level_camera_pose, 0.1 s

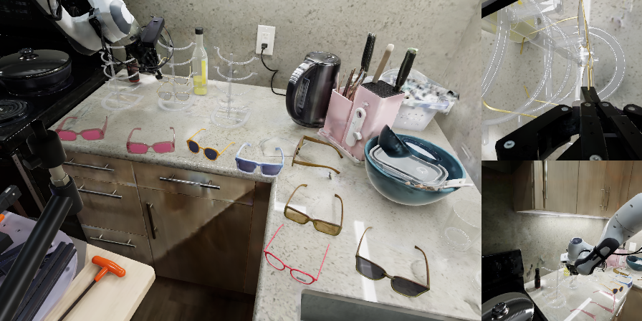R -279 489 1093, 38 88 27, -10 33 -94, 2. Camera 613, 3 63 78, 100 -5 0
R430622523538588527490533406002

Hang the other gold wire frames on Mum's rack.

R431624524540585533489541409000
